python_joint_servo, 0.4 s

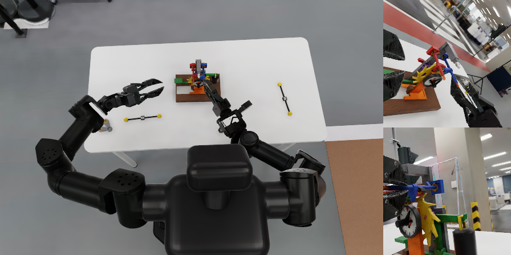R joints -19 -34 59 -102 -132 -24 17, 531 -5 169, 87 50 6, -1 14 -99, 7. L joints -48 68 -72 -83 26 -35 -24, 513 193 187, 46 -83 -31, -78 -21 -59, 17. Camera -24 57 1250, 30 0 -95, -2 -100 -1
right.servo_j([-0.334, -0.591, 1.023, -1.781, -2.301, -0.411, 0.299])
right.gripper.move(0.007)
left.servo_j([-0.841, 1.181, -1.259, -1.455, 0.447, -0.607, -0.423])
left.gripper.move(0.017)

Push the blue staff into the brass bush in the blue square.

right.servo_j([-0.342, -0.587, 1.021, -1.771, -2.307, -0.404, 0.295])
right.gripper.move(0.000)
left.gripper.move(0.018)
